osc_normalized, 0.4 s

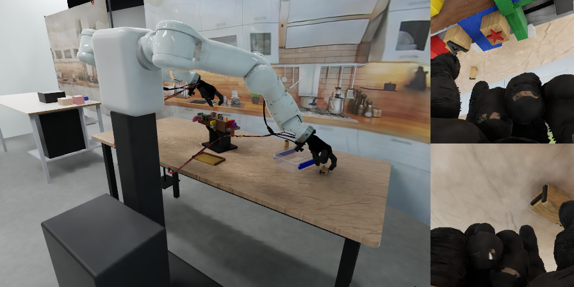R 507 -569 37, 26 -1 -97, 7 100 1, 37, tips -13 -125 195, -15 -175 194, 6 -121 124, 17 -127 123, 27 -118 106. L 484 -1 243, -10 -48 -87, 96 -27 5, 34, tips -8 115 197, -14 161 201, 3 115 136, 20 117 137, 34 114 113. Camera -528 -766 485, 75 57 -34, 60 -80 0

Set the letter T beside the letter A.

[0.020, 0.000, -0.079, 0.003, -0.001, -0.004, 0.23, 0.000, 0.000, 0.000, 0.000, 0.000, 0.000, 0.000, 0.000, 0.000, 0.000, 0.000, 0.000, 0.000, 0.000, 0.000, 0.000, 0.000, 0.000, 0.000, 0.000, 0.000, 0.23, 0.000, 0.000, 0.000, 0.000, 0.000, 0.000, 0.000, 0.000, 0.000, 0.000, 0.000, 0.000, 0.000, 0.000, 0.000]
